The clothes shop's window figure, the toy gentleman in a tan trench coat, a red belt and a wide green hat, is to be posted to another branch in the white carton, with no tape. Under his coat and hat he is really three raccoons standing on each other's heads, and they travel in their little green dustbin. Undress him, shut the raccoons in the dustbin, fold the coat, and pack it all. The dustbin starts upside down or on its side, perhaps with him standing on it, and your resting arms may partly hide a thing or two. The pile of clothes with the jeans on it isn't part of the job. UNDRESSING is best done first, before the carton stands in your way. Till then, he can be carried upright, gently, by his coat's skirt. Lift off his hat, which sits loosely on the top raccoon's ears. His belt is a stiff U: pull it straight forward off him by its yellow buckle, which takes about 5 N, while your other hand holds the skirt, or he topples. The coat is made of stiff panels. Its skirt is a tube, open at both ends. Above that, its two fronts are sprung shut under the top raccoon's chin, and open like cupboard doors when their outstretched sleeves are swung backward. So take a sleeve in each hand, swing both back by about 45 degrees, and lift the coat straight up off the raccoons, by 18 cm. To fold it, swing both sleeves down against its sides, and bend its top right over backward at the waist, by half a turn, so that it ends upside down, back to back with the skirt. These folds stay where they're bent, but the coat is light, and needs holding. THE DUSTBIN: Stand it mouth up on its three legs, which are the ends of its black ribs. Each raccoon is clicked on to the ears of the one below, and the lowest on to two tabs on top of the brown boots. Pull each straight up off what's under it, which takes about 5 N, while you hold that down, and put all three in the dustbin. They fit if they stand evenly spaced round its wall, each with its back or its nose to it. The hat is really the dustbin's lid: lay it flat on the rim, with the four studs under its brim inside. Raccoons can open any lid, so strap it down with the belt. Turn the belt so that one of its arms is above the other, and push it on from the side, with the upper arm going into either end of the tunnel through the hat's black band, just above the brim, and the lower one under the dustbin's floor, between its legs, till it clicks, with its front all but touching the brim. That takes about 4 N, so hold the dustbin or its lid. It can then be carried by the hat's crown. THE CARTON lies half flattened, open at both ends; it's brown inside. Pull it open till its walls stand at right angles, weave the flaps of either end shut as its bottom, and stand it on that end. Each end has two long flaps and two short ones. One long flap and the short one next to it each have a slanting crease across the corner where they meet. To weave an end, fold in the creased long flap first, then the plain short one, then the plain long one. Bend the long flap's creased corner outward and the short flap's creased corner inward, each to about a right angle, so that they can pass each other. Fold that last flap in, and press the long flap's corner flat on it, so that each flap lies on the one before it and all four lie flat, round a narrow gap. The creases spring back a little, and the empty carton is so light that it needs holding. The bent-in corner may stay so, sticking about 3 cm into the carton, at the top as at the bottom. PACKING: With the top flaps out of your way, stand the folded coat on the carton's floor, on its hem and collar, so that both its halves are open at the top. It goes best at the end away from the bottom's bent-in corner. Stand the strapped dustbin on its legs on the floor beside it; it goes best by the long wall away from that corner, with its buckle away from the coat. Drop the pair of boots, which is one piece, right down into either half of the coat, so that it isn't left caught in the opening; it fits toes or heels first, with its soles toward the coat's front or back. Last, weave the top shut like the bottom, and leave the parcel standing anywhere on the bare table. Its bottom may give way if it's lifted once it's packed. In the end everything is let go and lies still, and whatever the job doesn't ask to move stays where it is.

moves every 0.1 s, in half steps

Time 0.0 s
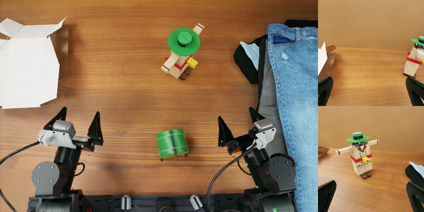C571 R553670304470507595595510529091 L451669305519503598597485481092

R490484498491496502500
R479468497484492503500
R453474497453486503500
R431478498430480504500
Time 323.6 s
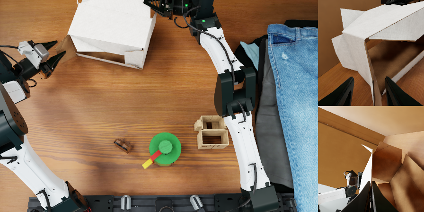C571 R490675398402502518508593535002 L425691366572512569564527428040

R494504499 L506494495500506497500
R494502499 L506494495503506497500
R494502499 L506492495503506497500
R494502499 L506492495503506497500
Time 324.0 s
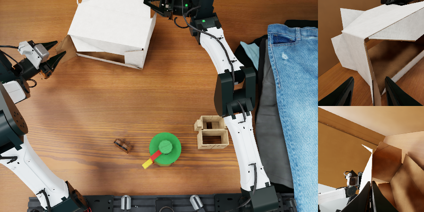C571 R490675398402502518508593535002 L425691366572512569564527428040

R494502499 L506494495502506499500
R494502499 L506494495
R496502498 L506494495
R496502498 L505490496504506499500
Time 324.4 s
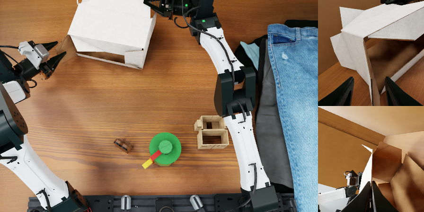C571 R490675398402502518508593535002 L425691365572512568564526428040

R496504498 L505490496504504499500
R496504498 L513478503512502508500
R496504498 L519466507520498517500
R496504498 L521468503529492528500
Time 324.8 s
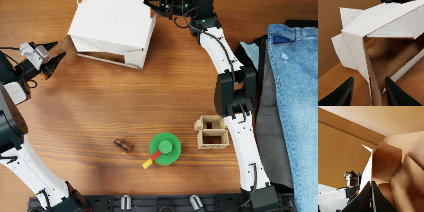C571 R490675398402502518508593535002 L425691365571512569564529429040

R496504498 L520464502538486539500
R496504498 L523458499545482548500
R496504498 L520456499549480553500
R496504498 L514458498551478554500
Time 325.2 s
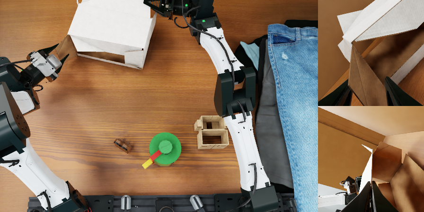C571 R490675398402502518508593535002 L427691363560512579561558445040

R496504498 L512464498551478554500
R496504498 L511464501547484557500
R496504498 L511466501546490558500
R496504498 L507462502547496565500
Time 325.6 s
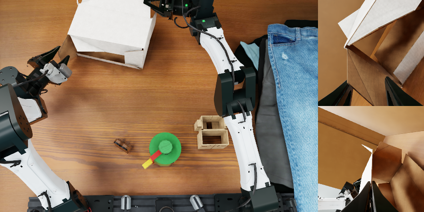C571 R490675398402502518508593535002 L427691362550510586546581464040

R496504498 L504460499548502570500
R496504498 L506460498549504571500
R496504498 L505460496549506571500
R496504498 L516478500541508565500
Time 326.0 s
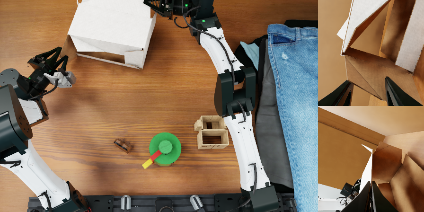C571 R490675398402502518508593535002 L426691362549509587517596480040

R496504498 L525498505535508557500
R496504498 L526496515534506550500
R496504498 L522494523532506544500
R496504498 L523500528526506538500
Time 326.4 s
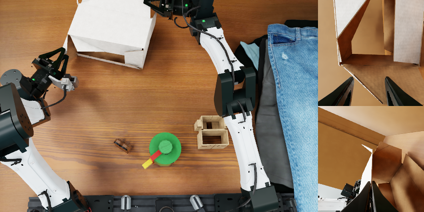C571 R490675398402502518508593535002 L428692362549508587494600494040

R496504498 L521498532527506535500
R496504498 L523500530525504534500
R496504498 L525504526523504530500
R496504498 L526504522518504524500
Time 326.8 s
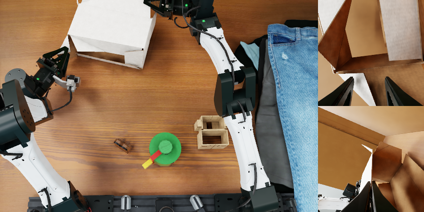C571 R490675398402502518508593535002 L429694365548507587479598504040

R496504498 L527504519514506520500
R496504498 L521498516510504512500
R496504498 L514490514509504508500
R496504498 L506486501507504505500
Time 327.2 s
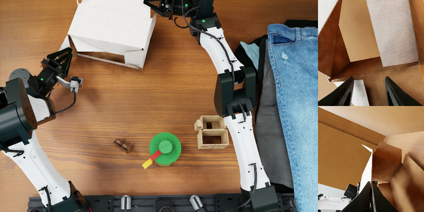C571 R490675398402502518508593535002 L430696365548508587474596506040

R496504498 L498488488504504502500
R496504498 L495484473504504502500
R496504498 L495482460504506502500
R496504498 L482476450504506502494
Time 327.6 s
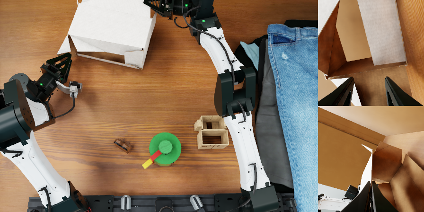C571 R490675398402502518508593535002 L429699362548510587475597503040

R496504498 L475466448506508501494
R496504498 L456446469499510493488
R496504498 L445438491490512482488
R496504498 L437436509480514470488
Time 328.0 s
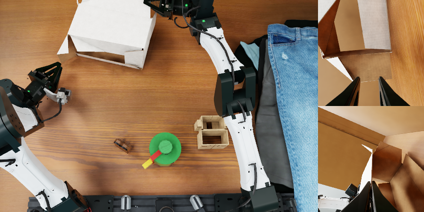C571 R490675398402502518508593535002 L420701355549516586486598489022

R496504498 L434434518475516461488
R496504498 L450450515479514465489
R496504498 L468464511488514476491
R496504498 L499480498494514484494
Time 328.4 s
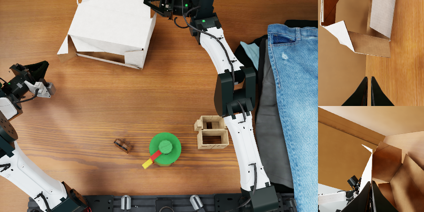C571 R490675398402502518508593535002 L411700357555522581505595471003

R496504498 L514492488499512490495
R496504498 L517494489502510493500
R496504498 L514494491502508496500
R496504498 L512494493502506496500
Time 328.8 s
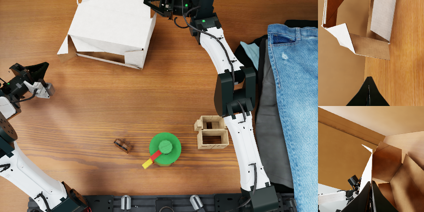C571 R490675398402502518508593535002 L411700356557521580507595470000

R496504498 L510494494503506497500
R496504498 L509492495503506497504
R496504498 L507490496503506497500
R496504498 L507490496505506496500
R496504498 L509490498505506496500
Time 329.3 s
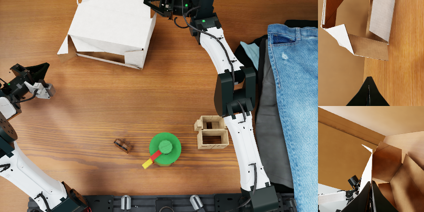C571 R490675398402502518508593535002 L412700356557522579507595469000

R496504498 L507490496503506497500
R496504498 L509492495502506496500
R496504498 L507492496502506496500
R496504498 L507490496503506497500
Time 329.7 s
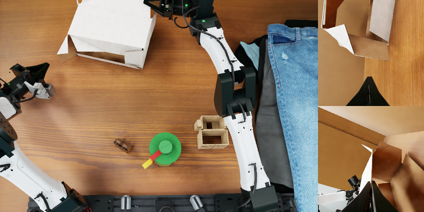C571 R490675398402502518508593535002 L412700356557522579507595470000

R496504498 L507490496503506497500
R496504498 L510480521506504501500
R496504498 L510470544508504504500
R496504498 L513474559506502501500
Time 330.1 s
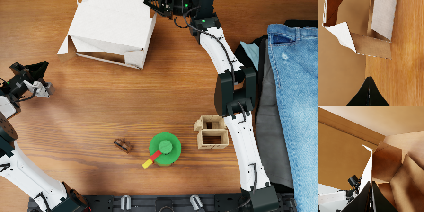C571 R490675398402502518508593535002 L411700357556521580506595471000

R496504498 L517480567500502497500
R496504498 L524490563496502493500
R496504498 L524494560495502491500
R496504498 L532498536494502492500
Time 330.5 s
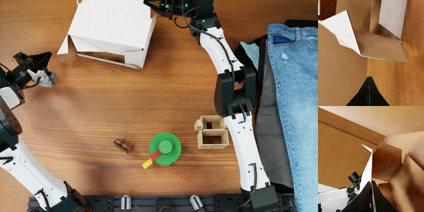C571 R490675398402502518508593535002 L413699365557521580506595470000

R496504498 L543502514492502491500
R496504498 L552490503498502494500
R496504498 L560484497
R496504498 L565478493502500496500
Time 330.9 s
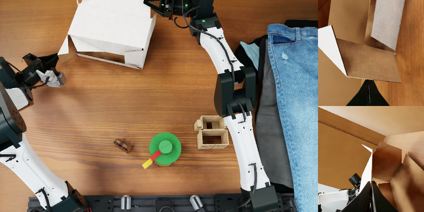C571 R490675398402502518508593535002 L420703365557523579509594467000

R496504498 L563466494
R496504498 L563460494505496496500
R496504498 L561456496506494498500
R496504498 L562456500505488496500
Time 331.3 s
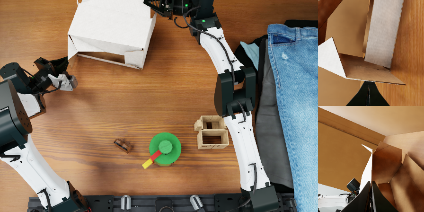C571 R490675398402502518508593535002 L427703363555522581509594468000

R496504498 L561458504505486493500
R496504498 L560458515505482493500
R496504498 L558460522504478492500
R496504498 L552458543506478492500
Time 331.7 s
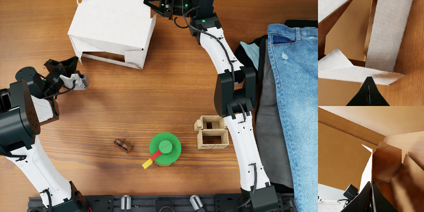C571 R490675398402502518508593535002 L435702364545522587513594470000

R496504498 L553458563509480492500
R496504498 L544458562509484492500
R496504498 L533462558509486492500
R496504498 L522468542509490495500
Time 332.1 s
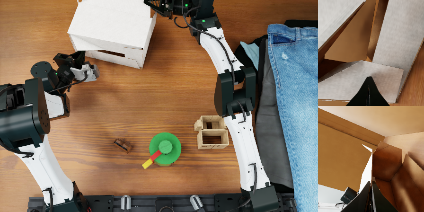C571 R491675398402502518509593535002 L439701369538521590517594471000

R495504497 L524468535509494495500
R495504494 L515470508505498493500
R494504492 L505474488499500490500
R495504494 L499470459494500484500
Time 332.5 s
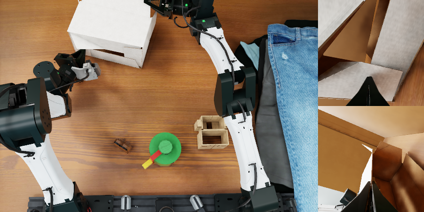C571 R491675399402502519509593535002 L440702369534523591521593469000

R494504492 L496460436492498478500
R494502492 L488438427490494472500
R495502494 L481428424489492468500
R495504494 L497414437485484463500
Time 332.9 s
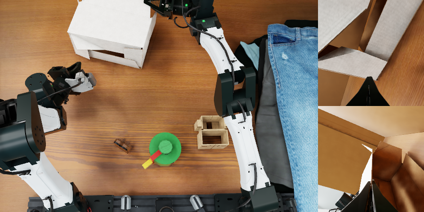C571 R491675398402502519509593535002 L437700355532530590534585459000

R495504494 L512404456479480460500
R495504494 L520366486481472456500
R495504494 L516332510486466455500
R495504494 L522332526487462453500
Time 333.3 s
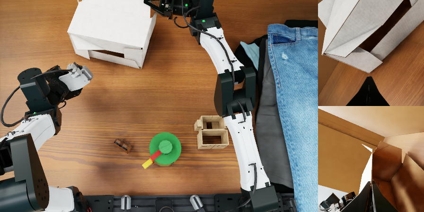C571 R491675398402502519509593535002 L439687349527544586557565449000

R495504494 L522338536486458452500
R496504495 L530390548479454450500
R496504495 L534426563475452451500
R496504495 L527444561482460460500
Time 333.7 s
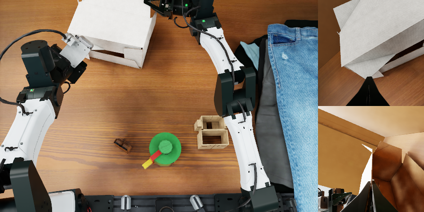C571 R491675398402502519509593535002 L444674355520553582578542454000

R495502494 L520460551487466466500
R495504494 L505484522492478478500
R496504495 L500502503496490485500
R495504494 L502500499498496491500
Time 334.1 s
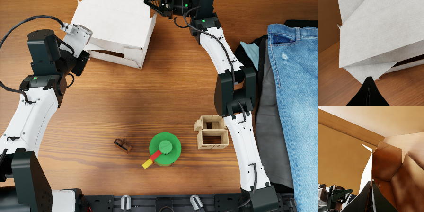C571 R491675398402502519509593535002 L444675358516558580586531460000

R495504494 L507498499501500494500
R496504495 L507496499
R496504495 L507496499
R496504495 L508496501
R495502494 L508494501
R495502494 L508496501
R496504495 L508494501
R495504494 L508494501
R495504494 L508494501
R496504495 L508494501
R496504495 L508494501
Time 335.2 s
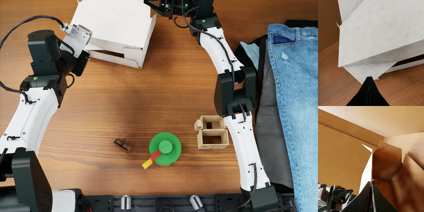C571 R491675398402502519509593535002 L444675358516558580587530460000

R496504495 L508494501
R495504494 L507496505502500493500
R496504495 L503498510504498492500
R496504495 L499510514502498490500
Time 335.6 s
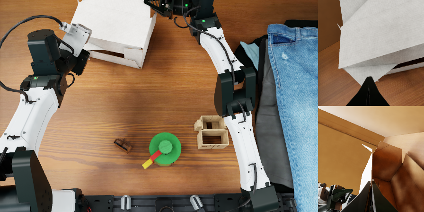C571 R491675398402502519509593535002 L444675359517556581588528462000

R496504495 L493526516499498490500
R496504495 L489536517498496488500
R496504495 L483540517498496488500
R496504495 L480540514500494487500
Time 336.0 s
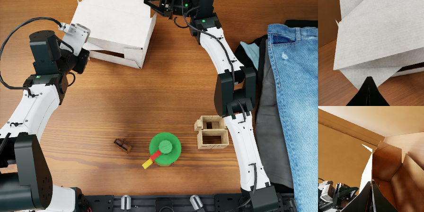C571 R491675398402502519509593535002 L443680362518555581590523464000

R493504495 L479540510500494484500
R496504495 L478542505503492482500
R496504495 L480542504506492479500
R496504495 L484540508509492477500
